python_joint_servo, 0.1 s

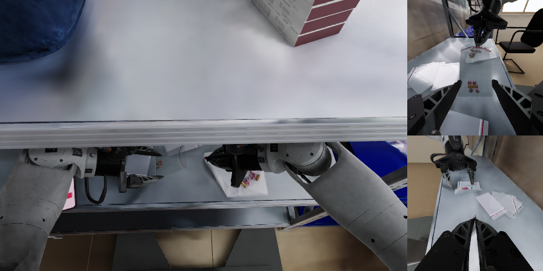R joints -86 -57 58 -87 -2 7 48, 362 -31 66, 22 75 -63, 97 -23 7, 6. L joints 81 -76 -93 -55 14 -23 -83, 356 106 42, 10 -89 -45, -99 -11 1, 67. Camera 116 7 668, 47 -4 -88, -3 -100 3
right.servo_j([-1.494, -1.000, 1.013, -1.517, -0.042, 0.114, 0.831])
right.gripper.move(0.006)
left.servo_j([1.422, -1.319, -1.623, -0.966, 0.243, -0.405, -1.451])
left.gripper.move(0.067)

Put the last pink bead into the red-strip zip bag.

right.servo_j([-1.475, -1.013, 1.003, -1.563, -0.047, 0.074, 0.837])
right.gripper.move(0.002)
left.gripper.move(0.053)
